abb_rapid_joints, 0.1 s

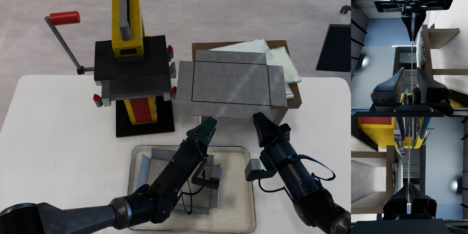R joints 20 76 -23 -6 -48 -87, 342 -164 253, 91 42 0, 1 0 100, 2. L joints -61 98 -48 -34 -53 114, 316 -49 259, 83 -55 3, 3 0 -100, 29. Camera -3 2 878, 49 4 -87, 3 -100 -3
T_ROB_R: MoveAbsJ [20.0,75.8,-23.1,-5.5,-48.3,-86.7], vmax, fine, tool0;
T_ROB_R: g_MoveTo 2.0;
T_ROB_L: MoveAbsJ [-60.8,97.7,-47.6,-33.7,-53.2,114.2], vmax, fine, tool0;
T_ROB_L: g_MoveTo 29.5;

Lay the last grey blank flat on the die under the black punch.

T_ROB_R: g_MoveTo 0.0;
T_ROB_L: MoveAbsJ [-60.8,98.1,-47.6,-34.2,-52.6,114.1], vmax, fine, tool0;
T_ROB_L: g_MoveTo 30.3;
